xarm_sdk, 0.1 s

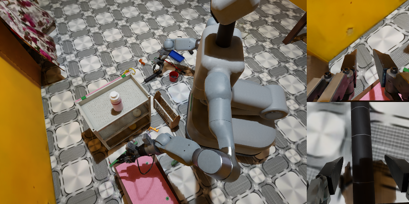R 382 -372 63, 32 38 -87, 77 -64 1, 61. L 443 545 353, 82 39 -41, 17 -86 -49, 23. Camera 208 707 1366, 9 -49 -87, -98 -18 0
right.set_servo_cartesian([382.5, -371.6, 62.8, 179.5, -29.9, 50.4])
right.set_gripper_position(514)
left.set_servo_cartesian([442.7, 545.0, 353.0, -129.8, -50.6, -31.6])
left.set_gripper_position(193)

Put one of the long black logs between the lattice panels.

right.set_servo_cartesian([386.1, -364.5, 51.2, 179.6, -29.9, 50.4])
right.set_gripper_position(511)
left.set_servo_cartesian([442.8, 544.9, 353.0, -129.7, -50.6, -31.6])
left.set_gripper_position(205)
